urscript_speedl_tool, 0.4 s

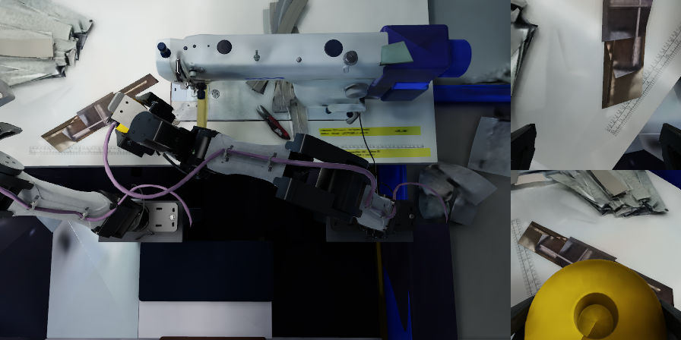R -292 722 199, -77 45 46, 50 -2 86, 78. L -557 700 201, 24 95 20, 54 4 -84, 85. Camera 853, -2 99 11, 100 2 0

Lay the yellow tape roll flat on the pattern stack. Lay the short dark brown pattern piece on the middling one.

speedl(in_tool([0.025, -0.030, 0.134, 0.09, 0.04, -0.04]), a=5) # right
rq_move(46) # right
speedl(in_tool([-0.002, -0.001, -0.002, 0.00, 0.00, -0.01]), a=5) # left
rq_move(11) # left
